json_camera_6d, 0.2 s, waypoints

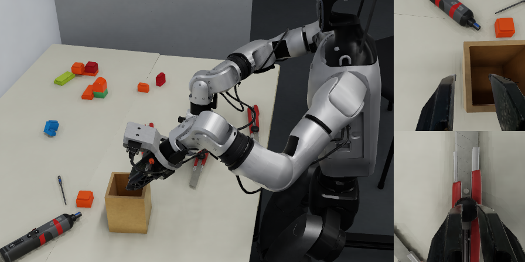R 7 49 1273, -1 90 43, -98 -10 18, 10. L -126 97 1022, -72 53 45, 8 -59 81, 27. Camera 819, 0 -81 -59
{"right": {"position": [0.007, 0.049, 1.273], "rotation": [-0.202, 0.418, -0.886, -0.979, -0.099, 0.177], "gripper": 0.010}, "left": {"position": [-0.126, 0.097, 1.022], "rotation": [-0.693, -0.614, -0.378, 0.077, -0.585, 0.807], "gripper": 0.027}}

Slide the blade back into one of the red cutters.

{"right": {"position": [0.021, 0.034, 1.309], "rotation": [-0.221, 0.434, -0.873, -0.975, -0.090, 0.202], "gripper": 0.009}, "left": {"position": [-0.126, 0.097, 1.022], "rotation": [-0.692, -0.614, -0.379, 0.077, -0.585, 0.807], "gripper": 0.027}}
